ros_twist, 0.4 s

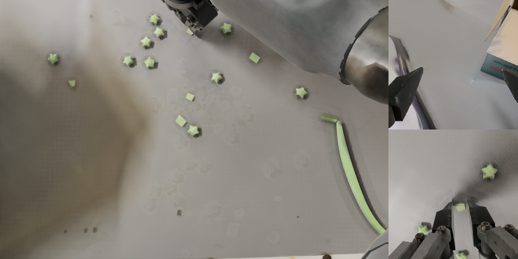R 482 -119 12, 1 0 -100, -70 -71 -1, 19. L 289 580 254, 71 -39 -59, -47 -88 1, 88. Camera 146 -197 857, 21 8 -97, 3 -100 -8

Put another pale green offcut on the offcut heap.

right_twist: {linear: {x: 0.000, y: 0.000, z: 0.002}, angular: {x: -0.01, y: 0.01, z: -0.01}}
right_gripper: {position: 0.007}
left_twist: {linear: {x: 0.000, y: 0.000, z: 0.000}, angular: {x: 0.00, y: 0.00, z: 0.00}}
left_gripper: {position: 0.088}
